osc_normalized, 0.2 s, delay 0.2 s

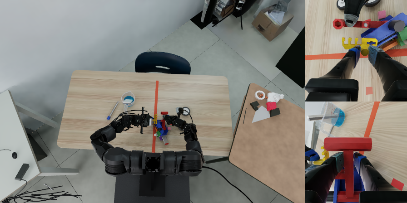R 313 -72 83, 50 75 -43, 25 -60 -76, 14. L 278 10 110, 18 -78 -60, -94 6 -35, 11. Camera -41 -6 1324, 35 1 -94, 2 -100 -1

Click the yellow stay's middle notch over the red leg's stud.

[0.000, 0.000, 0.000, 0.000, 0.000, 0.000, 1.00, 0.003, 0.002, 0.003, 0.000, 0.000, 0.000, 1.00]
